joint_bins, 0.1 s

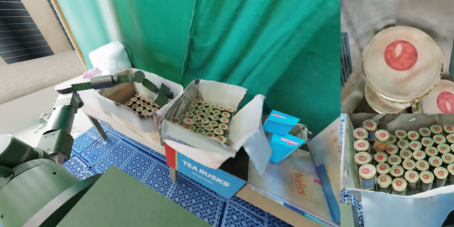R joints 45 40 -12 -99 145 56 -26, 478 -191 485, 23 80 -55, 96 -28 0, 86. L joints -5 39 5 -93 -116 46 40, 682 286 138, 31 -67 -68, -94 -34 -9, 58. Torso joints 566. Base. Head 29 40. Camera 131 30 583, 67 37 -65, 46 -89 -3

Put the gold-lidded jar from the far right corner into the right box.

128 128 128 128 128 128 128 255 129 128 128 128 128 127 128 167 128 128 128 128 128 128
